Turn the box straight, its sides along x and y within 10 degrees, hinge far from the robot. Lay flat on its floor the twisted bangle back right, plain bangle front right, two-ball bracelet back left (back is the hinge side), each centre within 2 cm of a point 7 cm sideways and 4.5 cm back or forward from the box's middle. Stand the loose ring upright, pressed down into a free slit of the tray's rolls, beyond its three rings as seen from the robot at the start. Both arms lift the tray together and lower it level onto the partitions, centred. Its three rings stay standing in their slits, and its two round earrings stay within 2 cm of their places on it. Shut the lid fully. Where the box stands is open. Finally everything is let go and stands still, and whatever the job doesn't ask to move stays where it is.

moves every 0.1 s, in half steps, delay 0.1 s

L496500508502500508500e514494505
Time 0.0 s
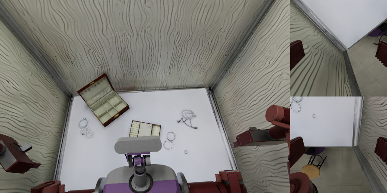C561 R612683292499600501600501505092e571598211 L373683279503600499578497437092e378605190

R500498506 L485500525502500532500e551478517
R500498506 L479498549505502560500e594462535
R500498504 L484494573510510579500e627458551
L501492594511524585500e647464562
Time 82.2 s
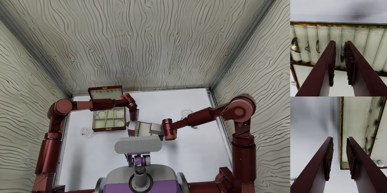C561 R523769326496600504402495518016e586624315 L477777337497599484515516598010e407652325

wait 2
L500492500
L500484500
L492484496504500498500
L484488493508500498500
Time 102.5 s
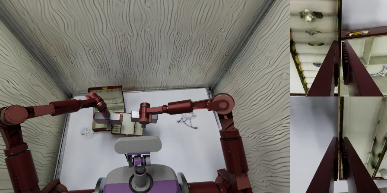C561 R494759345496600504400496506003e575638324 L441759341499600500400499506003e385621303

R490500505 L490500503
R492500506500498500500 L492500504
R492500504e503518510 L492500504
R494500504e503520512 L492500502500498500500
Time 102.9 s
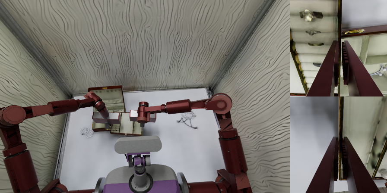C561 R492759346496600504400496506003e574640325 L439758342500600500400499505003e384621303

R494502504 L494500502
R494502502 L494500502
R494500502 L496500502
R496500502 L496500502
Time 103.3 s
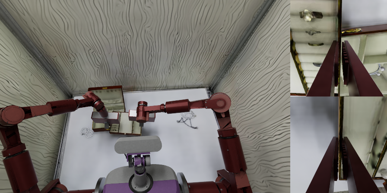C561 R491759347496600504400495505003e574642326 L437758342499600500400499504003e383621303

R496500502e505518510 L496500502
R496500502e505520512 L496500502
R496500502500498500500 L496500502
R496500502 L496500502
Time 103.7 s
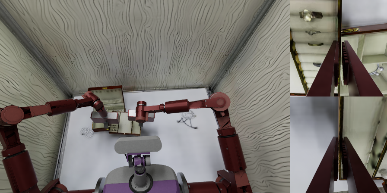C561 R490759347496600504400496505003e574645328 L436759342499600500400499504003e382621303

R496500504 L496500500
R496500504 L496500500
R496500502e504516508 L496500502
R496500502e506518508 L496500502500498500500
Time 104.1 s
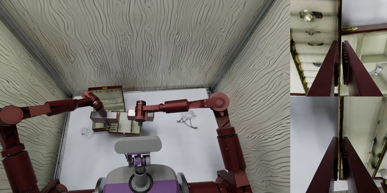C561 R489759348496600504400496504003e573645328 L436759343499600500400499504003e382621302

R496500502 L496500502
R496500502 L496500502
hold
hold
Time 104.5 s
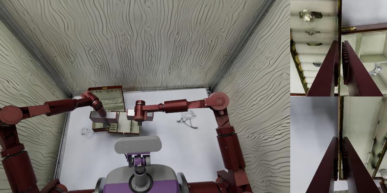C561 R488759348496600504400496504003e574648329 L435759343499600500400499503003e382621302

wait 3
Le521486491
Le547472483
Le557468477
Le563470476
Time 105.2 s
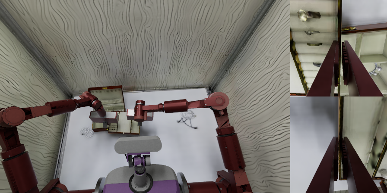C561 R488759348496600504400496504003e574648329 L435759343500600500400500503003e386618300

L498498504e572470474
L494498508e580470470
L494498508e588472467
L493498510e592476467
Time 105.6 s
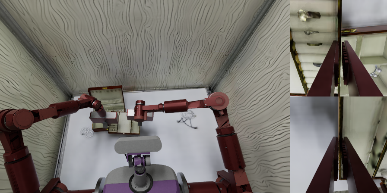C561 R488759348496600504400496504003e574648329 L435759342500600499400500502003e396614297

L493496512
L493496512
L495498510
L498498508
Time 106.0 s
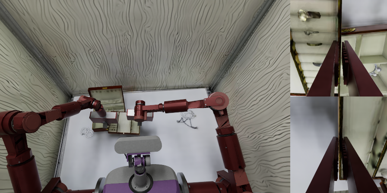C561 R488759348496600504400496505003e574648329 L435759343500600500400500503003e404612294

hold
hold
hold
hold
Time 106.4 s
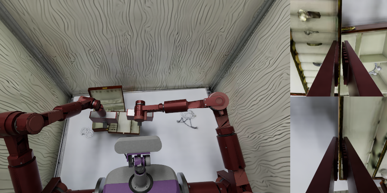C561 R488759348496600504400496505003e574648329 L435758343500600500400500504003e406611293

hold
hold
hold
R490500505500498500500 L490500501
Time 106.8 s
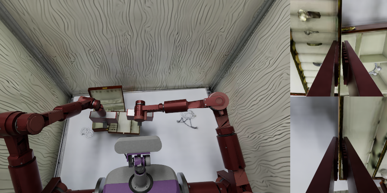C561 R488759348496600504400496504003e573648329 L435758343500600500400500504003e406611293

R479500511500496500500 L480500505
R475500511 L477500509500498500500
R477502511498498500500 L477500509
R477502511e485530509 L477500509500498500500
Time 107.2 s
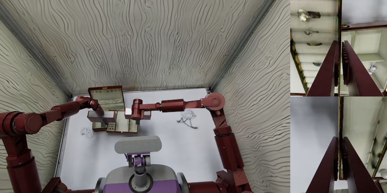C561 R484759350496600504400496502003e570650329 L431758344500600500400500501003e404611293

R475500511500498500500e485530509 L476500507
R475500511 L476500507500498500500
R477502511500496500500 L477500509
R475502511 L477500509500498500500
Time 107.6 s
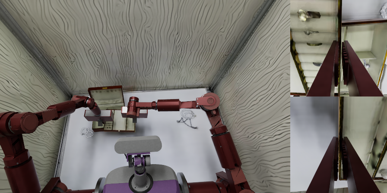C561 R479759353496600504400496501003e566655330 L426758346499600501400499500003e401611294

R475500511 L476500507
R475500511500496500500e484530505 L475500509500498500500
R477502511e486536507 L477500509500496500500
R475502511 L478500507
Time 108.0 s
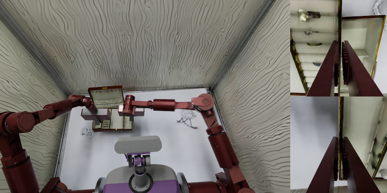C561 R474759356496600504400496499003e562659331 L421758348499600501400499498003e398611294

R475502511500496500500 L478500507
R475502511 L477500509500498500500
R477500511 L477502509
R488500505e492526504 L486502503
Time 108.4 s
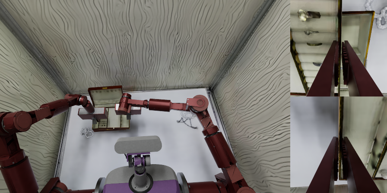C561 R469759359496600504400496497003e557663330 L416758350499600501400499496003e395612294

R488502503500498500500e494530506 L488500503498498500500
R484502507 L484500505
R486500507500498500500 L486500505
R486500505 L488500503500498498500
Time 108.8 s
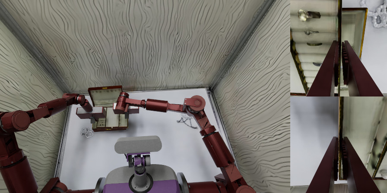C561 R466759360496600504400496496003e554667330 L413758351499600500400499495003e393613295

R486502505500498500500e488524499 L488502503
R486502505e490526499 L488500505
R488502503 L490500503
R490500503498498500500 L490500503
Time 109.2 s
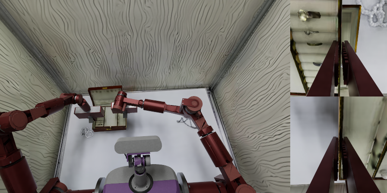C561 R463759361496600504400496494003e551671329 L410758351500600500400500494003e391613295

R492500504 L490500503500498500500
R492500504 L492500504
R492500504e496520502 L494502502
R492500502e498524502 L494502502
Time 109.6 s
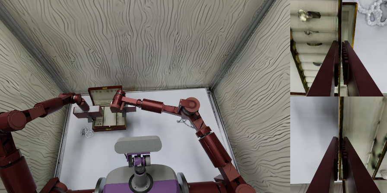C561 R461759362496600503400496494003e549672329 L409758352500600500400500493003e390613295

R494502502500498502500 L494500502
R496502502 L494500502
R494500502 L496500502
R494500502 L496500502
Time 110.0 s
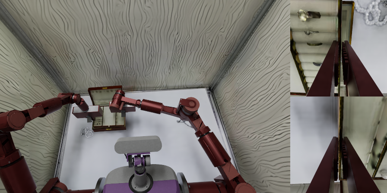C561 R460759363495600503400495493003e548675329 L407758352500600500400500493003e389613295

R496500502 L496500502
R496500502e494520500 L496500502
R496500502e494522500 L496500502
R494502500 L494502500500498500500
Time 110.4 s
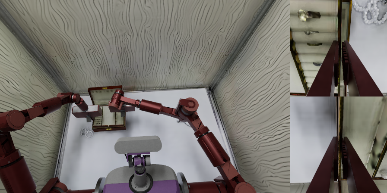C561 R459759363495600503400495493003e547677328 L406758353500600500400500493003e389613295

R496502502 L496500500
R496500502 L496500502
R494500502 L496500502
R494500502500498500500 L496500502
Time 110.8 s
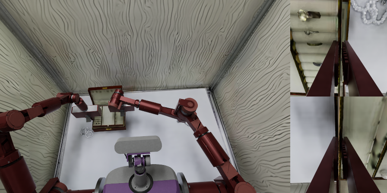C561 R458759364495600503400495492003e546678328 L406758353500600500400500492003e388614295

R496500502e494518498 L494500502
Re496520500
hold
hold
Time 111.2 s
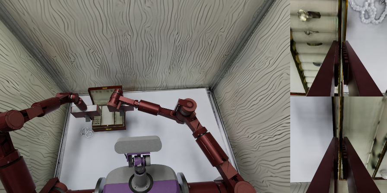C561 R457759364495600503400495492003e545680328 L405758353500600500400500492003e388614295

hold
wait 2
R498502500 L500502502
R498504502 L500506502
R500506502 L500506502
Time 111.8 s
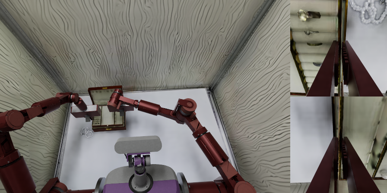C561 R457760364495600503400495492003e545681328 L405759353500600500400500492003e388614295

R500508504 L500508502
R500508502 L500510502
R500510500 L500510500
R500510500e498522500 L500510500
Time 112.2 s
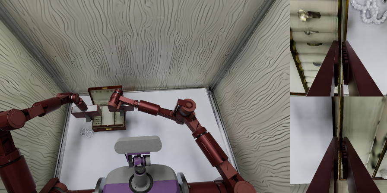C561 R457761365495600503400495492003e544682327 L405760353500600500400500491003e388615296

R500510500e498522500 L500510500
R498512500 L500512500
R500512500 L500512500
R500514500 L500514500
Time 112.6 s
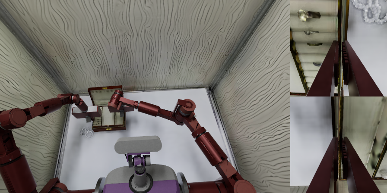C561 R457763365495600503400495492003e544685328 L405762353500600500400500491003e388616298

R500514500 L500514500
R500512500 L500512500
R500510500 L500510500
R500508500e498518498 L500510500
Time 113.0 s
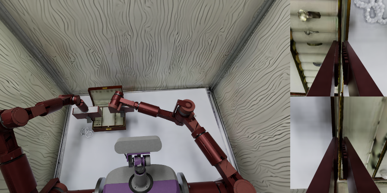C561 R457766365495600503400495492003e544686328 L405765353500600500400500491003e388617299

R500508500e496520498 L500508500
R498506500500500500514 L500504500500500500514
R500502500500500500509 L500500500500500500509
hold
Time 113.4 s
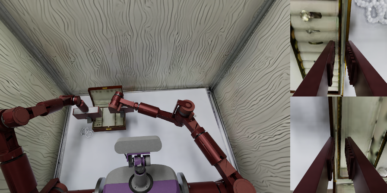C561 R457767365494600503400495492013e544689328 L405766353500600500400500491013e388618300

hold
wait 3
R500490500 L500490500
R500478500 L500478500
R508476500 L500476502
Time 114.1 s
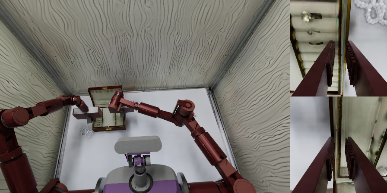C561 R457766365494600503400495492013e545688328 L405765353500600499400500491013e388618299

R516478501 L500478502
R514484503 L500484500
R516486503500500500540 L500486502502500500517
R522484503500500500540 L500484500500500500517
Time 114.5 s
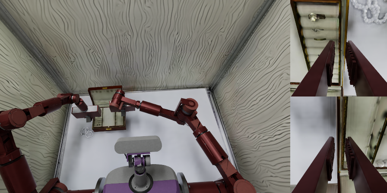C561 R459762365494600503400495492024e548686329 L405761353500600500400500491019e388615297

R520486503500500500540 L498486500
R518484503500500500539 L498486500
R520482503500500500521 L500482500
R516486503 L500484502
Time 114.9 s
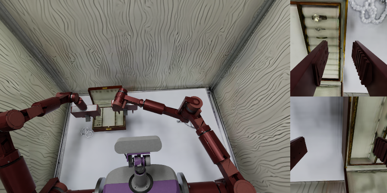C561 R464759366494600503401495491089e552685331 L405758353500600499400500491029e388614295

R512482501e512502505 L500482502
R512476501e512500505 L500478500
R508484502 L500484500
R504494502 L500494500
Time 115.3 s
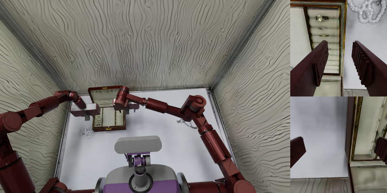C561 R466755366494600503401495491091e555684332 L405754353500600500400500491029e388612293

hold
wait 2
L499496490e504494492
L498492462500504502500e510478472
L498486430500510502500e513464451
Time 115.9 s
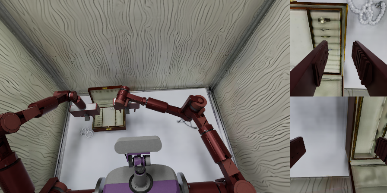C561 R466754366494600503401495491091e555684333 L405753351501600500400500492029e388610290

L497480404500512500500e516454429
L494480388500510500500e519450415
L494482386502508500500e521454411
L496486396e519462415
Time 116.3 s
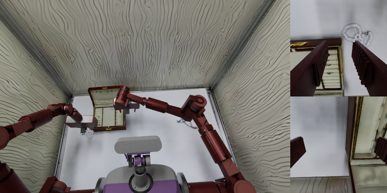C561 R466754366494600503401495491091e555684333 L405750329500600499400500501029e391601276

L499490416502502500500e514474433
L499492450e508484456
L499496482e505494484
hold
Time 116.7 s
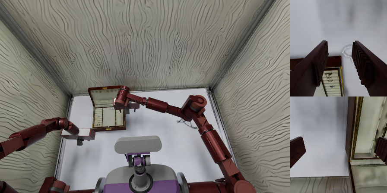C561 R466754366494600503401495491091e555684333 L404748314500600500400500502029e394596264

hold
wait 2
R498504500498504502500e506500502
R496508502491516512500e524500507
R492510506483532523500e547500517
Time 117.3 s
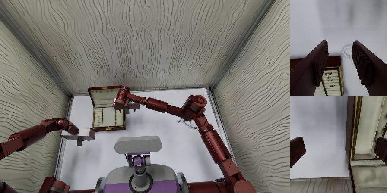C561 R466754365492600501400493495091e557684333 L404748314500600500400500502029e394596264

R489510511474546533500e567500520
R489504515468556538500e583500521
R493490524460566540500e593500519
R496476534454574541500e599500514
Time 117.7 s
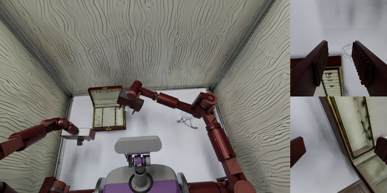C561 R463755368465593488412471537091e572684337 L404748314500600500400500502029e394596264

R504464544450576541500e604500508
R515454555448574539500e600498504
R523452561450568535500e590498497
R527456562456558532500e576498494
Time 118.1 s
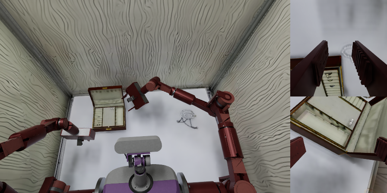C561 R464747377431571486458476587091e592684338 L404748314500600500400500502029e394596264

R525466549467542524500e556498493
R518480531481524513500e532500496
R507494512494508504500e512500499
hold
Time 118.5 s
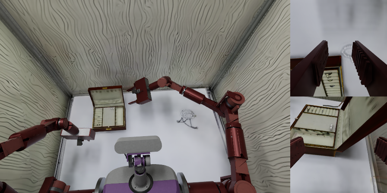C561 R468741386419558493485491598091e602683337 L404748314500600500400500502029e394596264

hold
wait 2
R492500508496504500500
R483502515492506500500
R479502517492504500500
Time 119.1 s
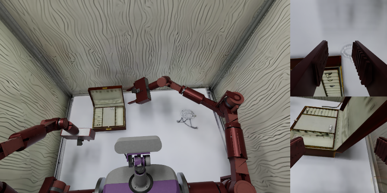C561 R467741387419558494487493599091e601684338 L404748314500600500400500502029e394596264

R479504517492506500500
R479502517492506500500
R479502517492504500500
R477502515492504500500
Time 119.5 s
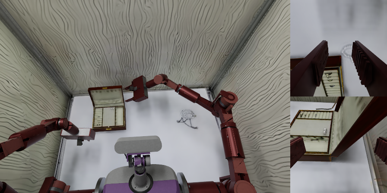C561 R462741392419558494492499600091e594684338 L404748314500600500400500502029e394596264

R477504513494504500500
R474502505
R472500498
R478498491506496500500
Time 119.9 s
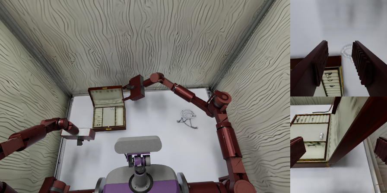C561 R457742394418557493494502600091e588685338 L404748314500600500400500502029e394596264

R485496485512492501500
R493494480516488501500
R499494478520486501500
R501494478524484501490
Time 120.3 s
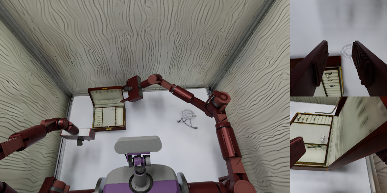C561 R454741390419558493487492599091e587685338 L404748314500600500400500502029e394596264

R501492476526484503490
R499494474524482503487
R499496476524482501489
R497498476524484501486
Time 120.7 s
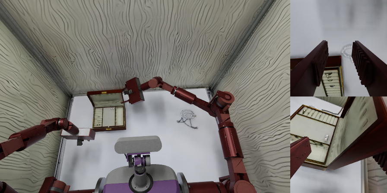C561 R454739385418557494474474593075e591685338 L404748314500600500400500502029e394596264

R499498478524484501489
R499500476524484501487
R497500476524484501490
R497502476520486501494
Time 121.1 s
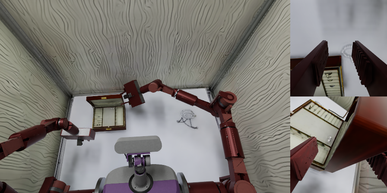C561 R453739379418557494463457582056e594684338 L404748314500600500400500502029e394596264

R499504476518488501500
R501506476516488501500
R501508478516488501500
R501510478516490503500
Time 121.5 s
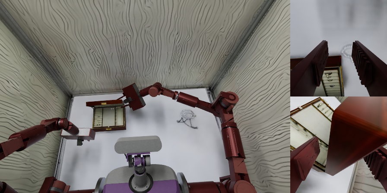C561 R453740374419558494456446571052e596685338 L404748314500600500400500502029e394596264

R501510478516490501500
R501512478516488501500
R499512478514490501500
R501514480514490501500
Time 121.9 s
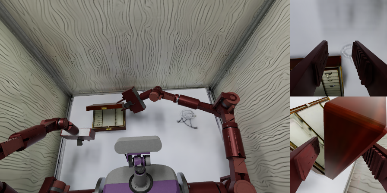C561 R453742369418558494451437560052e599686338 L404748314500600500400500502029e394596264

R501514478514490501500
R501516480514490501500
R501516482514490501500
R501518482514490501500
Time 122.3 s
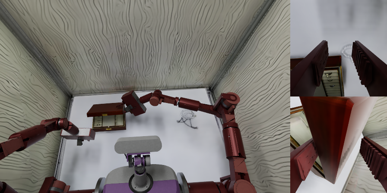C561 R453745364419558494447431549052e600687338 L404748314500600500400500502029e394596264

R501518482514490503500
R501518482514490503500
R501518484514490501500
R501520484514492501500
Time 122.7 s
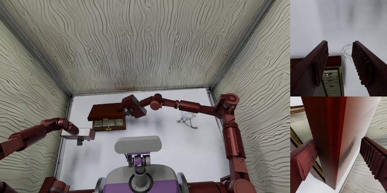C561 R454749360418557493444425536052e601689338 L404748314500600500400500502029e394596264

R501520486514492501500
R503522486514490501500
R501522488512490501500
R501522488512492501500
